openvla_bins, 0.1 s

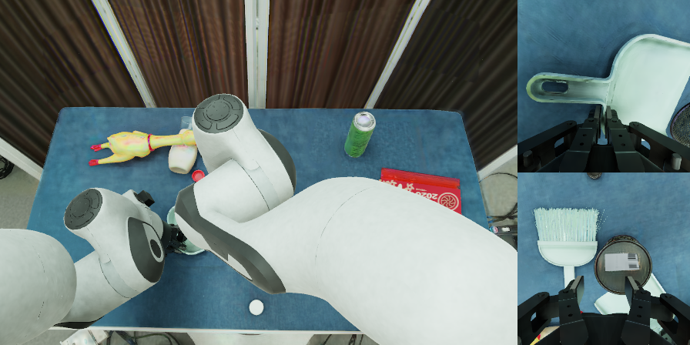R -45 42 789, 3 38 93, -21 91 -36, 48. L -188 174 843, 24 36 90, 77 -64 5, 5. Camera 873, -1 -38 -93

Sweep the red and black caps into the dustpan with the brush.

125 118 133 128 129 129 143 128 128 128 128 128 128 1
